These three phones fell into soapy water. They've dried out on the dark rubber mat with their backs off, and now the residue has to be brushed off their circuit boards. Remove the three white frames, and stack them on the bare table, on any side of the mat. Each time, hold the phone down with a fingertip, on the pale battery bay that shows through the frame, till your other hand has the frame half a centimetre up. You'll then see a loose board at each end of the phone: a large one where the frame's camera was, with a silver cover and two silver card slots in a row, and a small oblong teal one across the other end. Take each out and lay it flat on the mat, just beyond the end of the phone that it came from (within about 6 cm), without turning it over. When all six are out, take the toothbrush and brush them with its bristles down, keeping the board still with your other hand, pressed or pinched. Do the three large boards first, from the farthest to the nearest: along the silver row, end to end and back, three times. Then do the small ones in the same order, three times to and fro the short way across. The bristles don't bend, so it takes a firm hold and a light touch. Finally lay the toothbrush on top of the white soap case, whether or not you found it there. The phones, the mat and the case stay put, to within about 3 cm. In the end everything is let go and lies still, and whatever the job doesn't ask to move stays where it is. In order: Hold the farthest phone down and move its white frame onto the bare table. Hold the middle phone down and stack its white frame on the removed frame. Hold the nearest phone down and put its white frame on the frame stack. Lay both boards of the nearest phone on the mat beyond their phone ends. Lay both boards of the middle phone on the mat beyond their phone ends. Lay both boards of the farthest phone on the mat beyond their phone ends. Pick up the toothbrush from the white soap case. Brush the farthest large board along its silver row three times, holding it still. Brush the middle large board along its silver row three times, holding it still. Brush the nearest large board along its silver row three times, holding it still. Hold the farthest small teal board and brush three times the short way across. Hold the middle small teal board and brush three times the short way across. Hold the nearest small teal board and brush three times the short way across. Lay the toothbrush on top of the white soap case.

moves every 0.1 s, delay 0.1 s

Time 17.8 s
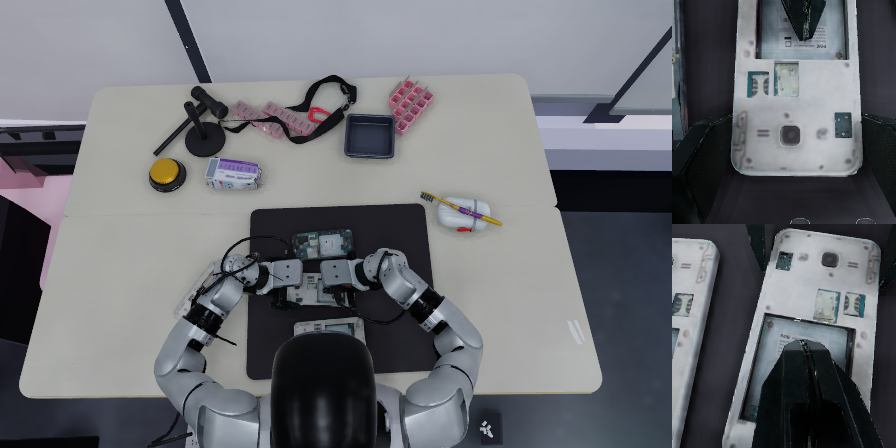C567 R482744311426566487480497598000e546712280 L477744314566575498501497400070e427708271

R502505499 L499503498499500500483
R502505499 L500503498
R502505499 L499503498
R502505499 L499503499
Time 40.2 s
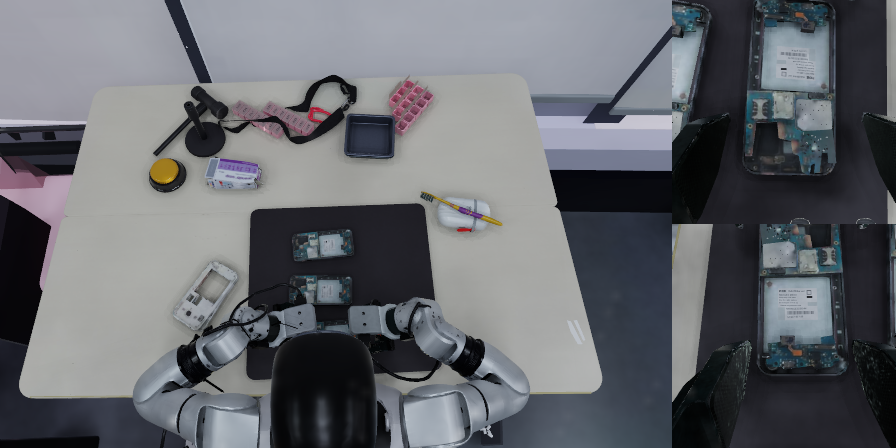C567 R497739288431572493488498599057e562710262 L484738289566575501515488402076e420707260

hold
hold
hold
hold
hold
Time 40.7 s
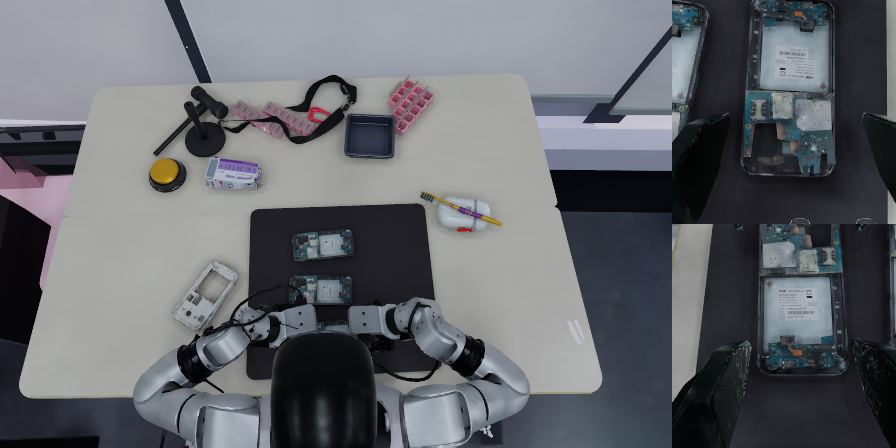C567 R497739288431572493488498599057e562710262 L484738289566575500514488402076e420707260

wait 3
R500503500 L500503501
R500506501 L500506501
R501513501 L500513501
R500517500 L500518499
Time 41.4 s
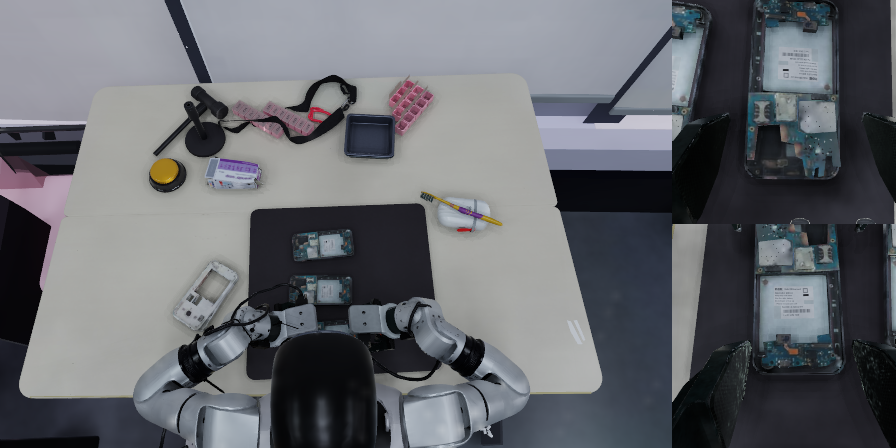C567 R497740289431572494489498599057e562710262 L484739289566575501514489402076e421707260

R499517499 L500517499
R499514498 L500514499
R499509498 L500508499
R499505498 L500505499
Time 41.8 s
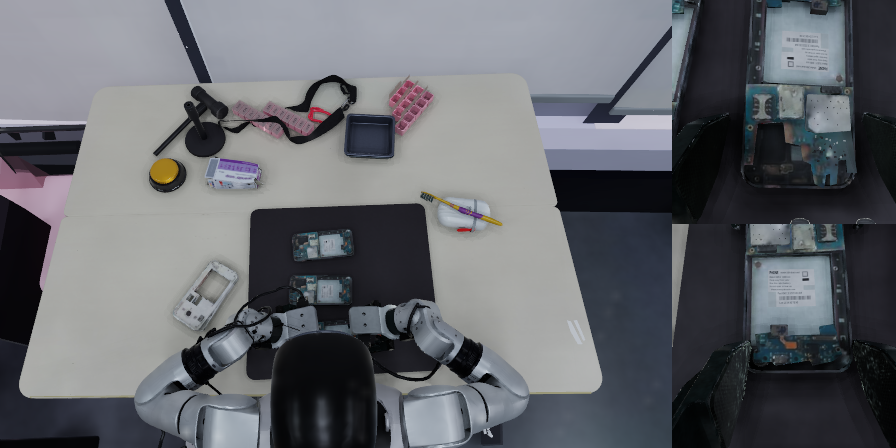C567 R497744289431572494489498599057e562711261 L484744290566575501514489402075e421709259

R499503497499500500480 L499505497498499501474
R500503497499500499480 L499505497498499501474
R500503496498500499487 L498504495497500501485
R500503496498500499489 L497504496497499501490
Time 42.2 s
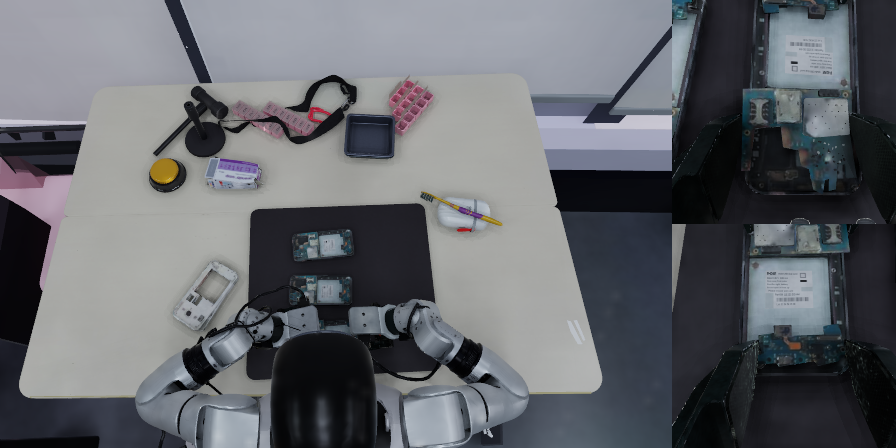C567 R497745290430572494488496599048e562711260 L485744290567574502513490401059e421709259

R500503496498500499489 L497504496497499501490
R500503497498500500489 L497504497498499501490
R500503497 L497504496
R500503497 L497504496
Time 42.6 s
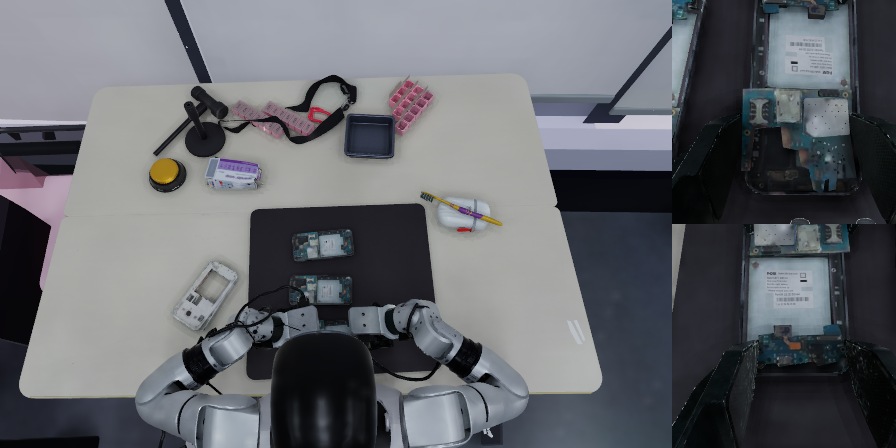C567 R497745290431572494488496599048e562711261 L485744290567574502513490401059e421709259

R500503496 L497504496497499501490
R501503496 L497504496497499502490
R501502497 L497502496497499502490
R501500497 L497501497497499501490
R501494497 L497495497
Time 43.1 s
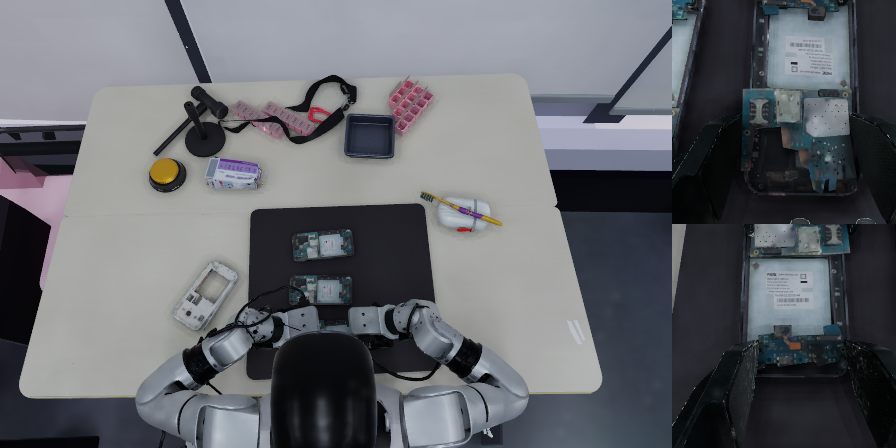C567 R497745290430571494488496599048e562711261 L485744290567574502514490401059e421709259

R501488497 L497488498
R500486498 L498486497
R498487499 L499488498
R499492499 L498494498
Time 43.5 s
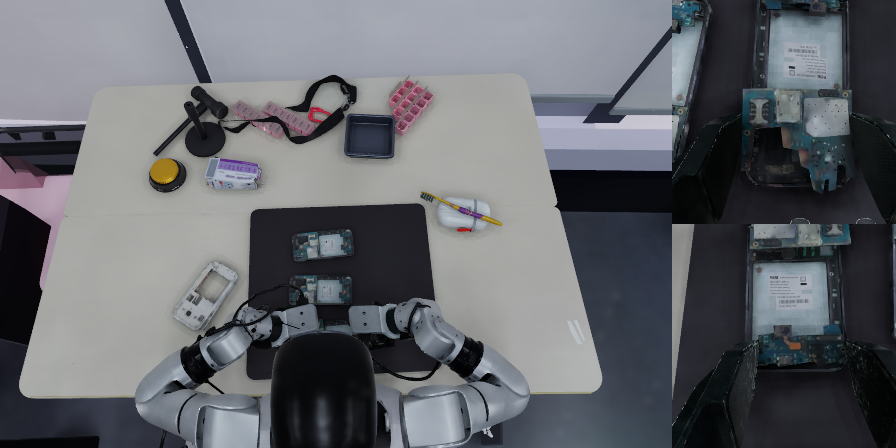C567 R497742289431572494489497599048e562710261 L484741290567574502515489402059e421708260

R499496499 L498497498
R500498499 L498499498
R499498499 L498500498
R499498499 L498500498
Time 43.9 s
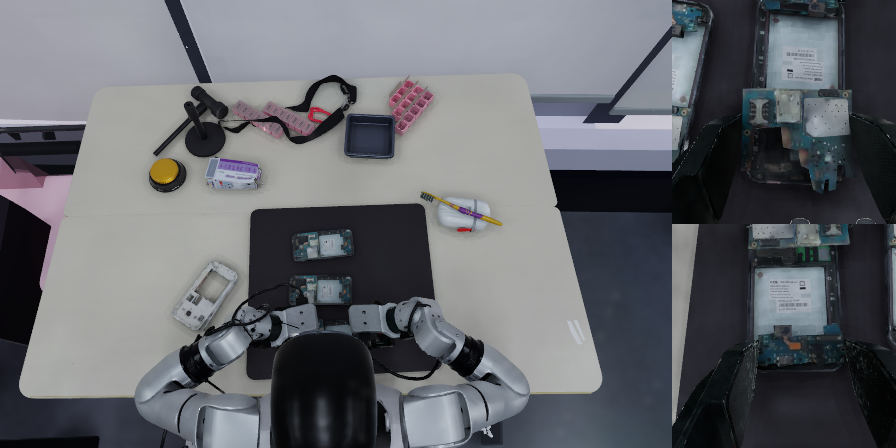C567 R498741289431572494489497599048e563710262 L484740290567574502515489402059e421708259

R499498499 L499500498
R499498499 L499500498
R499498499 L499500498
R499498499 L499500498
R499499499 L499500498
R499499499
R499498499 L499500498
R499498499
R502499498500495500490 L494500498499499501490
R506499497500490500490 L488500499500497501490
R515499496500477500490 L476499499500494500490
R521498495500467501490 L467498500501492499490
R525499494500462501490 L463497501501490499490
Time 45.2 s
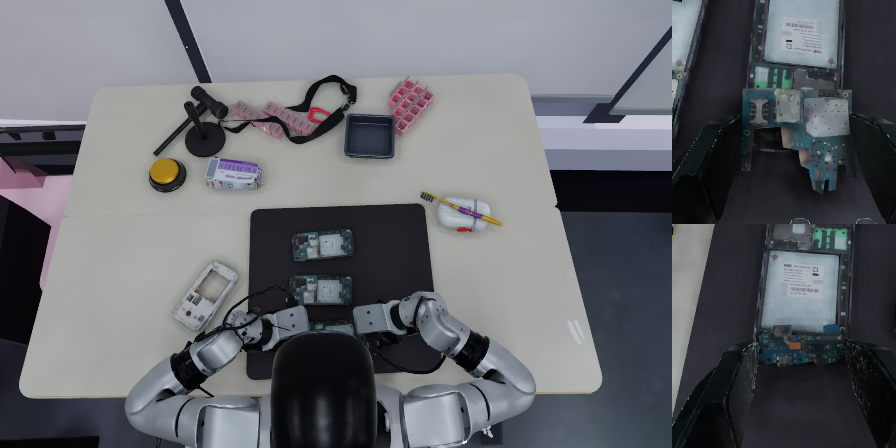C567 R501741288434573483473498596048e564707263 L478741288565576503520487403059e418705255

R525500492499461502490 L466495505503490498490
R520505493499471502490 L475500506503493499490
R515508495499480501490e501490512 L485504506503496499490
R507510497500490501490e502490509 L493507505503498499490
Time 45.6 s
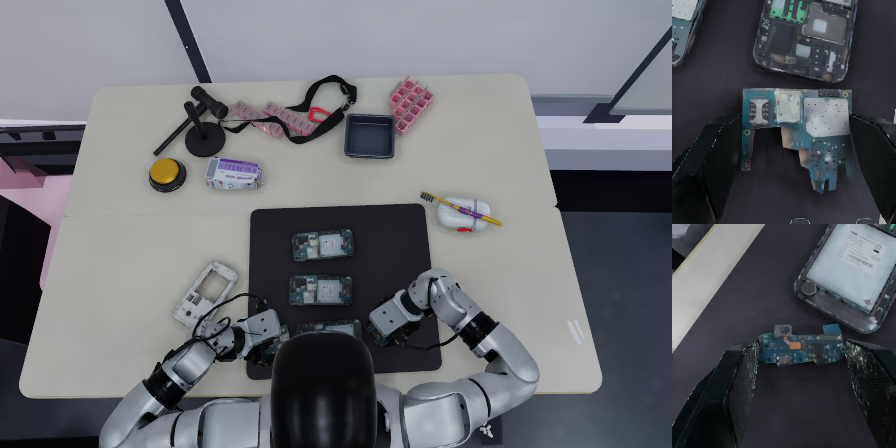C567 R510742285446573459438498578048e565704267 L467741288565575510530487405059e414699244

R502510498499495501490 L495510502
R498508497 L498507502
R499503500 L499506500
R499500501501500501514e502494503 L499503500499500501516
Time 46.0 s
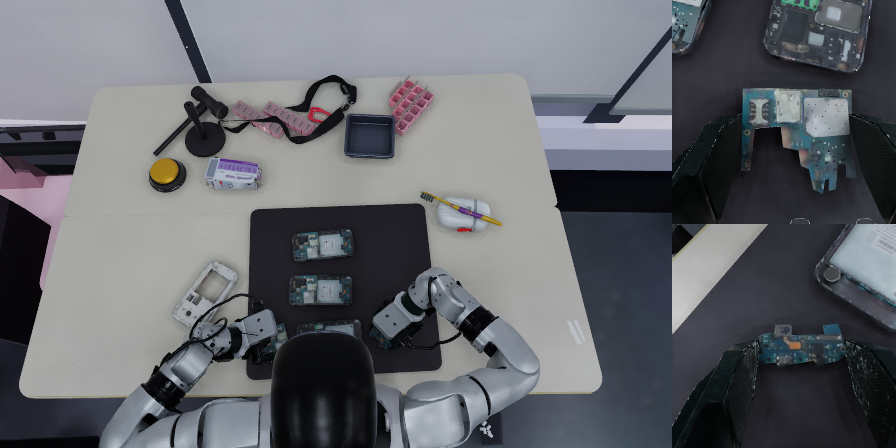C567 R511745284448572454432498574048e565702269 L466743288566574512531488406059e414700242

R499499501501500501510e502493503 L500502500500500500516
R499499501500500501507 L499502500500500500512
R497499500 L499502499
R497499500
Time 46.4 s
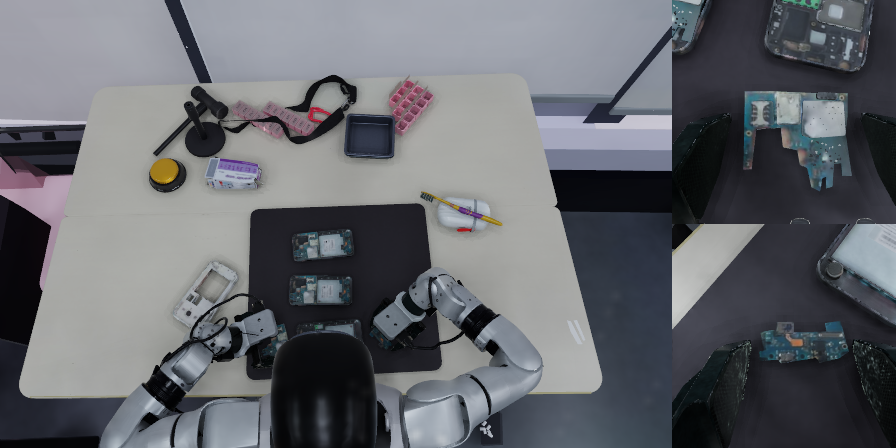C567 R512746284449573454432498573057e565701270 L466744289566574513531489405074e414700243

R497499500
R498499500
R498499500
R498499500
R498498500
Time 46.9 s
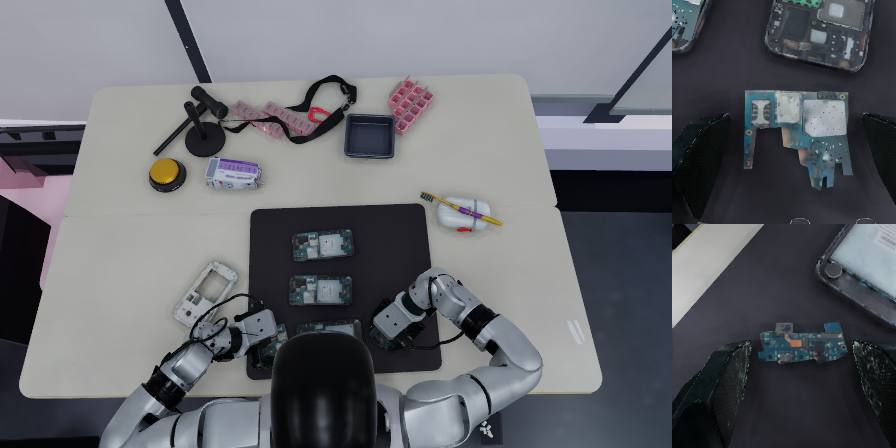C567 R512746284449573455432498573057e565701270 L465744289565575513531489405075e414700243

R498498500 L500500499
R498491501 L501493500
R498485502500501500500 L501487501
R492482513501510499500e503486507 L507483511499504502500e499495522
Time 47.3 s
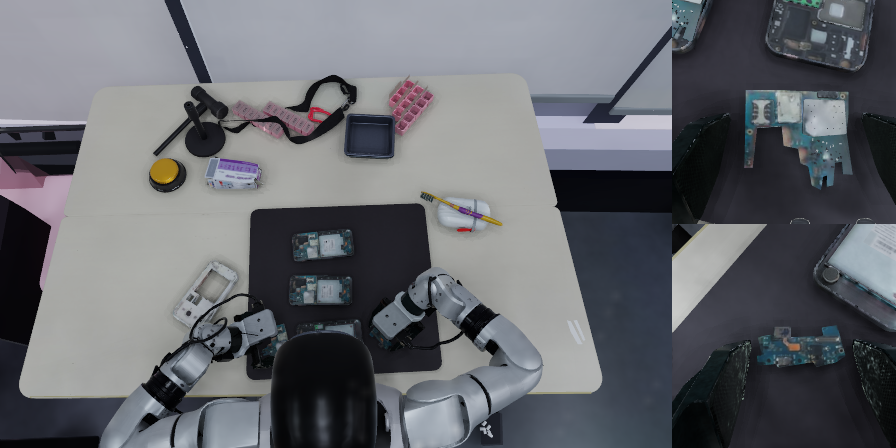C567 R511744284448572454432498574057e565700270 L465743288565575513531489406075e414700244

R485481524501518498500e501487510 L512483523500507503500e503500538
R475488536501530497500 L520491534498511504500
R469495543500538496500 L523502538494512505500
R469498548500541495500 L523507542495514507500
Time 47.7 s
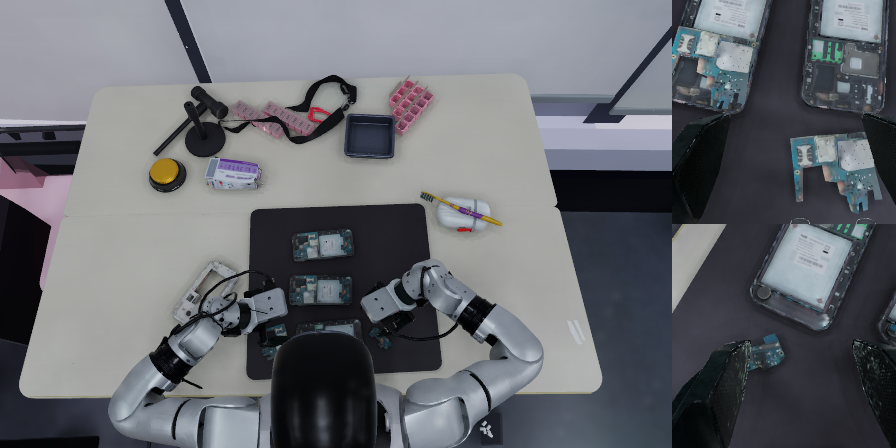C567 R504739294440574469452497588057e564698274 L472736299566575508520492402075e416700257

R471499549500541495500 L520509541495513508500
R483499537500531495500 L511509530497509507500
R491499525501521496500 L506506521499506505500
R501498515501512497500 L500503511500502503500
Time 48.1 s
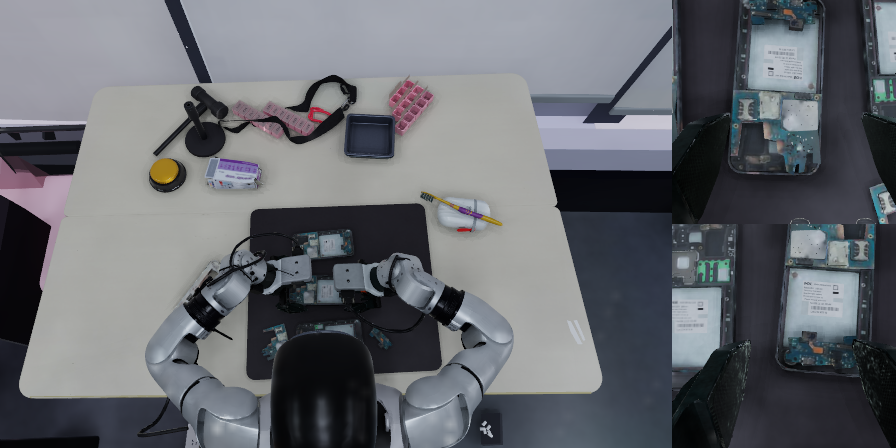C567 R492740309437577495491499600057e556702281 L480738312561579494506488401075e426702275

R500497509501505499500 L501498508
R501495506 L500496505
R500495505 L501494505
R499495504 L502494505
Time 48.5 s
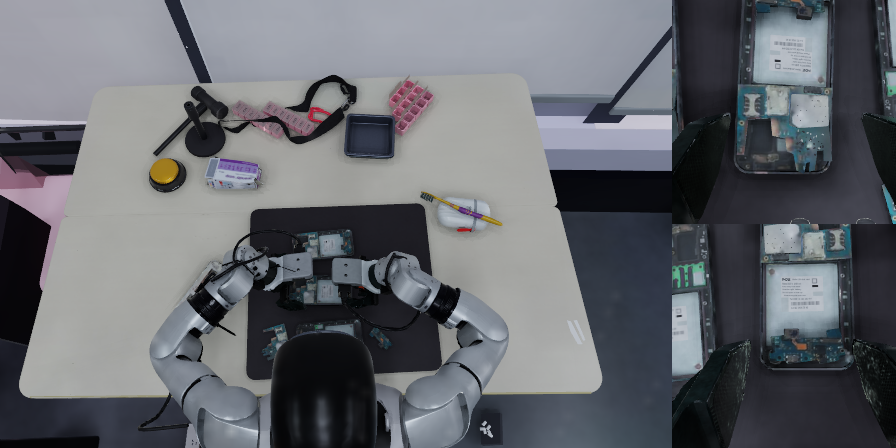C567 R493740311439579499498500600057e554702282 L479740313559580492505486401075e427702277

R499495504 L502494505
R499495504 L502494505
R499496504 L502494505
R499496504 L502494505
R499496504 L501495504
R499496503 L501497503
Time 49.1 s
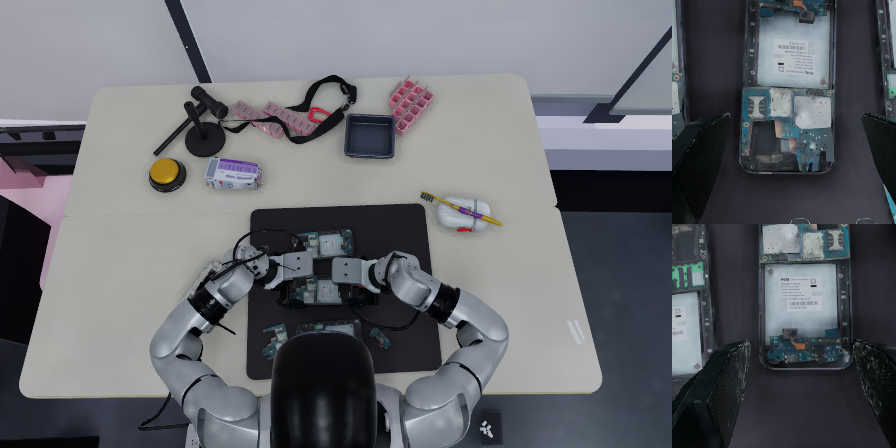C567 R493740311439579499498500600057e554702282 L480739313559580493505487401075e427701277

R499496503 L500498502
R499497503 L500498502
R499497503 L500498502
R499497503 L500498502
R500497503 L500498502
R499497503 L500498502
R499497503
R499497503
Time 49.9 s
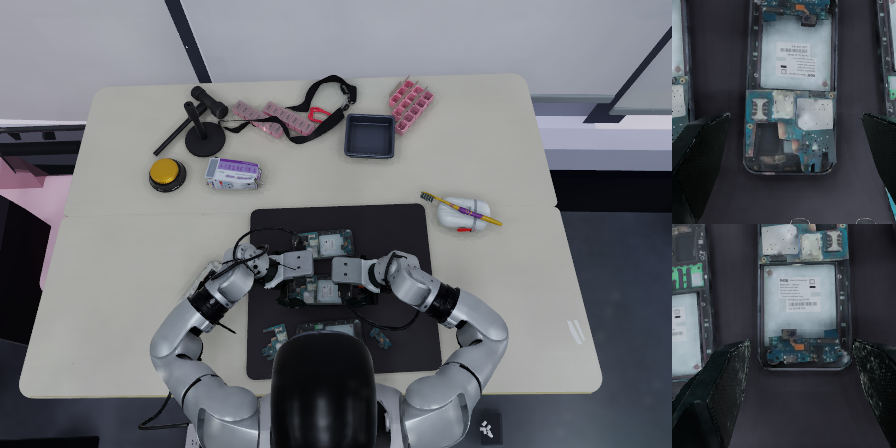C567 R492740311438579499498499600057e554702283 L480738314560580493505488401075e427701277

R500497503
R500497503
R500499503 L500504500
R500502503 L500507500
R500508504 L500513500
R499514503501500501500 L500519498
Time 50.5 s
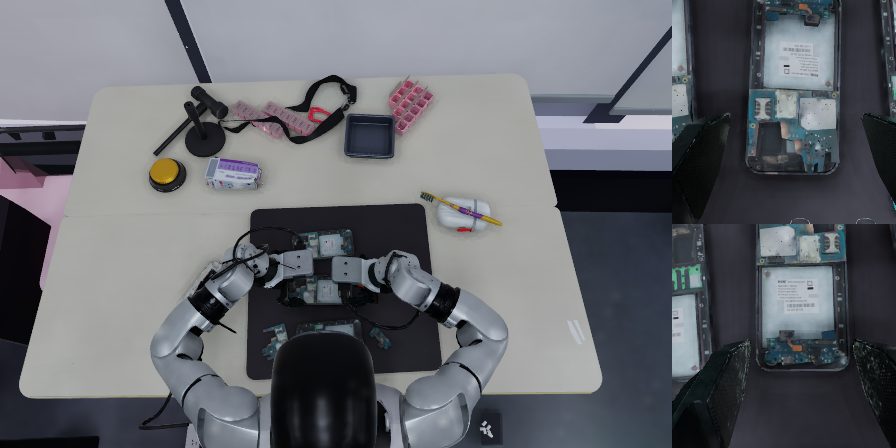C567 R492740312438578499498499600057e554703282 L480739314560580494505488401075e427701277

R500515502 L500519498
R501513501 L500517498
R500508501 L500511498
R500505501 L500507498
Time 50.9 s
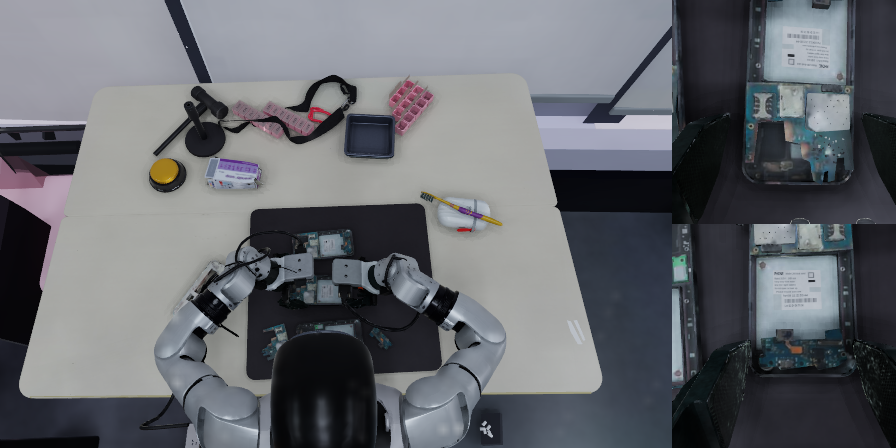C567 R492745312437578499498499600057e554704281 L480744314560580494505489401075e428703277

R500503500501499499479 L500506497499500500474
R501503500500500499479 L500506497499500501474
R501503498499500499488 L500505495498501500485
R501503498499500499490 L500505494498501500490
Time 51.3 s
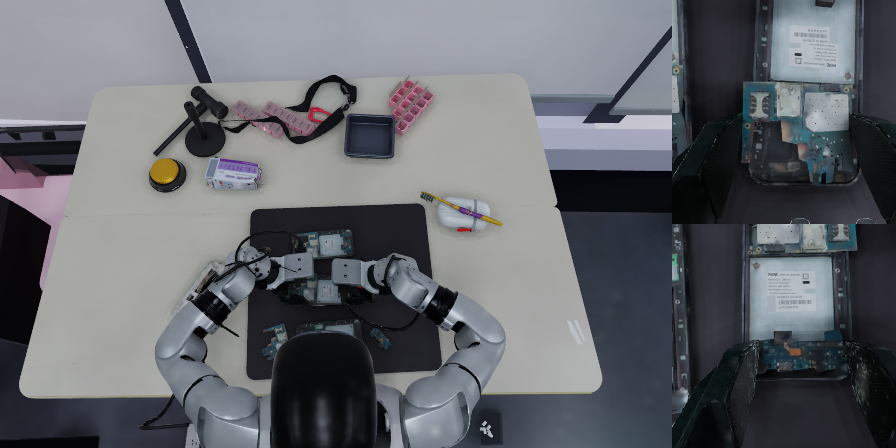C567 R492745313437577501498497600047e553705281 L480744315560580495505490401060e428704277

R501503498499500499490 L500505495498501500490
R501503498499500499490 L500505495498501501490
R501502498 L500505495
R501502498 L500505495
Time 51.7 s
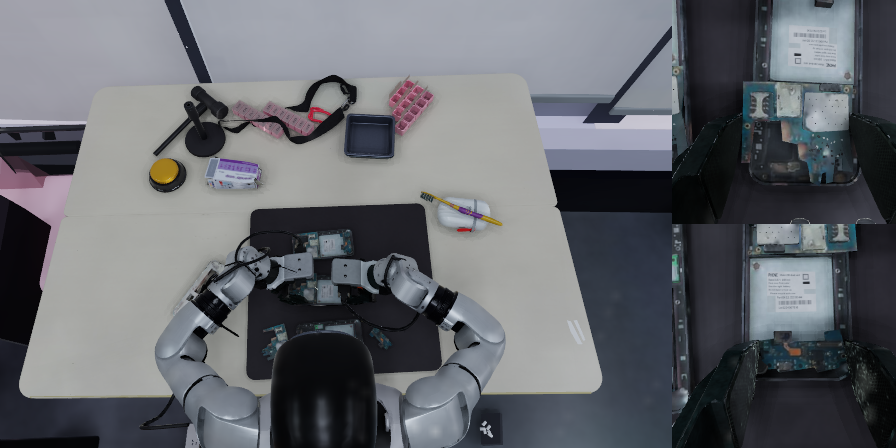C567 R492745313437577501498497600047e553705281 L480744315560580495505490401060e428704277

R501502498 L500505495
R501502498 L500505495
R501501498 L500503495
R501499498 L499502495
R501492498 L500495495
R501485499 L499489496
R500483501 L499487498
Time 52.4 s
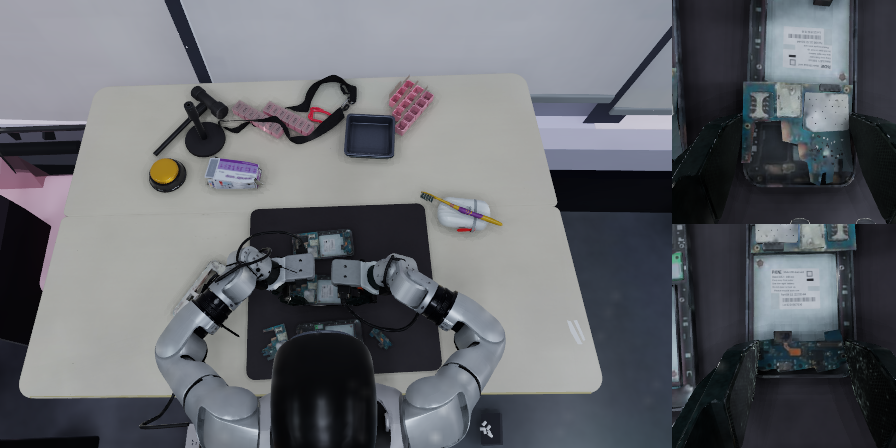C567 R492745312439579500498499600047e553704282 L480744314559581494504489401060e428703277

R498483503 L500486500
R498488503 L501490502
R498491504 L500493502
R498493504502500502490 L500495502
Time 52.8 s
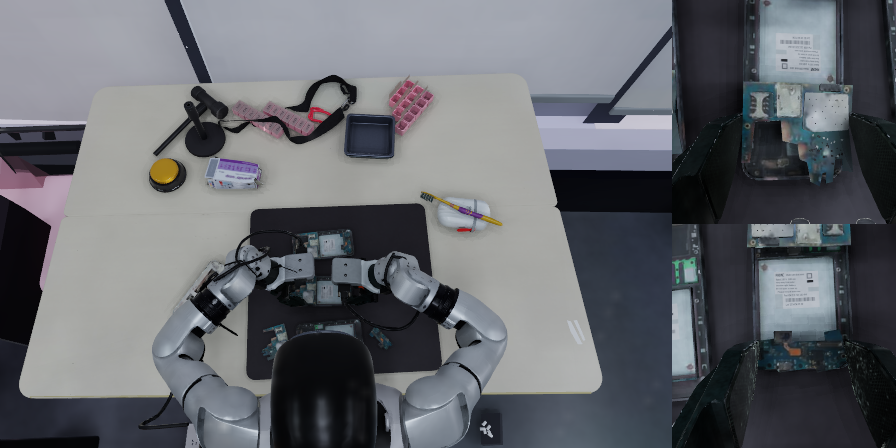C567 R493742312439579499498499600047e554703282 L480741313558581492504488401060e428702277

R498494504502500502490 L500495502
R498494504502500502490 L500495503
R499494503 L500496503
R499494503 L500496503
R499495503 L500496502
